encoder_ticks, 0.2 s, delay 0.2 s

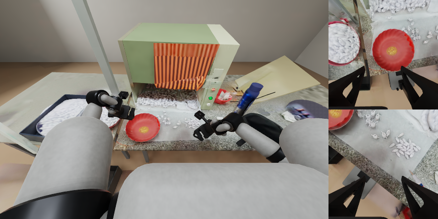R joints 4 52 -19 -132 31 64 -6, 435 -160 121, 36 28 -89, 62 -79 0, 89. L joints 3 37 12 -128 60 89 19, 481 280 217, 42 -7 -90, -17 -99 0, 89. Torso joints 703. Base. Camera 64 58 698, 70 0 -72, 0 -100 0
2099,2641,1833,544,2397,2775,1975,89,2081,2466,2188,591,2731,3063,2270,89,703,0,0,2048

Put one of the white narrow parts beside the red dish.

2099,2641,1833,544,2397,2775,1974,89,2081,2466,2188,591,2731,3063,2270,90,703,20,1,2048
